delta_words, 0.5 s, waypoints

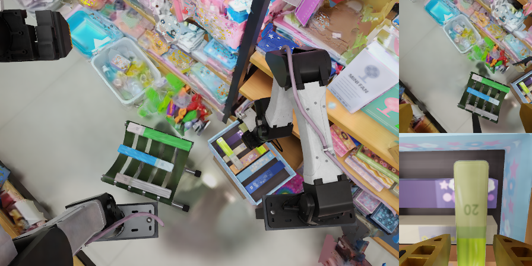R 193 1000 282, -12 98 17, 81 0 58, 35. L -266 378 262, -4 85 52, 100 1 6, 93. Camera 704, 0 96 28, 100 0 0

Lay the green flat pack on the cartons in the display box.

R left 8 up 65 away 14 ccw 1 open 14 L right 0 tipaway 0 open 1
